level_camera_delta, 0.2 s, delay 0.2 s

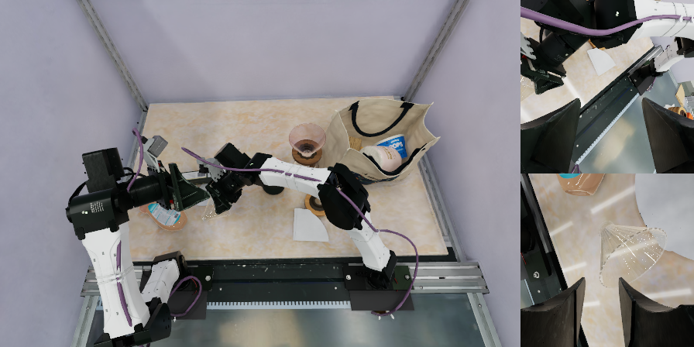R -166 850 382, -69 71 -13, 31 45 83, 38. L -172 590 306, 77 38 51, 62 -61 -49, 70. Camera 942, -3 86 51, 100 4 0

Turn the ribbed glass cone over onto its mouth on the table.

R484512498500501501499 L500500500
